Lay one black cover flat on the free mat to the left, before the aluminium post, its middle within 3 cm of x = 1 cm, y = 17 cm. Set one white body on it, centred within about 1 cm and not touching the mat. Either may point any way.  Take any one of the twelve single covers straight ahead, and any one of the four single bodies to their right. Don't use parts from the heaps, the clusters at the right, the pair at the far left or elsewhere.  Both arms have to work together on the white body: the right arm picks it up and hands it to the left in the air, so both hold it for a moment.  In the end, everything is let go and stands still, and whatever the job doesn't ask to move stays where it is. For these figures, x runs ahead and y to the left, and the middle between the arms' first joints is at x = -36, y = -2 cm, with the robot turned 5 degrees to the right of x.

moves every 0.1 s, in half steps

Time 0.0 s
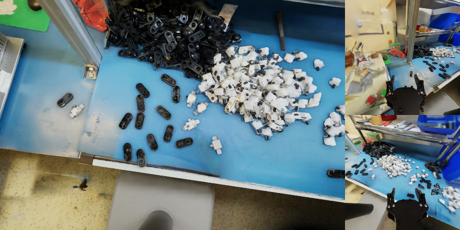C576 R602639249482559578598502522070e570629136 L387638286552525582584499447071e394639163

L505504503e499500502
L516516512498502499500e495504505
L535532524493504498500e491506513
L557546535491508498500e486510518
L577556542489512499500e484512525
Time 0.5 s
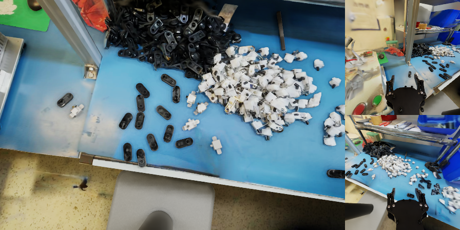C576 R602639249482559578598502522070e570629136 L392644290554528579583496445071e393640164

L596564543487514499500e481514530
L611568539487516499500e481514532
L626570532486518502500e480514534
L634572523487520505500e478514537
L642566513490520509500e479514538
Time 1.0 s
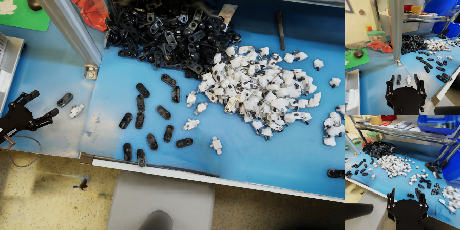C576 R602639249482559578598502522070e570629136 L423664300563540567575491435071e388644173

L641562501490520511500e481512538
L637554487492522510500e479510538
L627548480495522512500e480508536
L614542471497520511500e482506534
L601534468499518511500e485504529
